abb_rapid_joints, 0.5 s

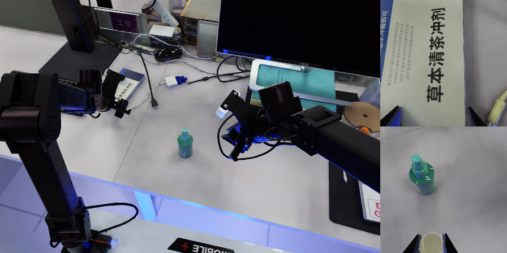R joints 37 85 65 -28 -19 -24, 291 -14 160, 27 65 -71, 93 -38 1, 20. L joints 13 103 55 3 8 25, 447 384 23, 67 2 -75, -19 -96 -19, 56. Camera -121 0 725, 59 12 -80, 20 -98 0
T_ROB_R: MoveAbsJ [36.7,85.0,65.2,-27.7,-19.4,-24.1], vmax, fine, tool0;
T_ROB_R: g_MoveTo 19.6;
T_ROB_L: MoveAbsJ [13.3,102.5,54.6,3.4,7.8,25.1], vmax, fine, tool0;
T_ROB_L: g_MoveTo 56.4;

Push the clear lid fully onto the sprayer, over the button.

T_ROB_R: MoveAbsJ [37.1,86.4,67.6,-30.0,-22.0,-26.7], vmax, fine, tool0;
T_ROB_R: g_MoveTo 0.0;
T_ROB_L: MoveAbsJ [15.0,100.4,49.7,1.5,8.5,25.1], vmax, fine, tool0;
T_ROB_L: g_MoveTo 55.8;
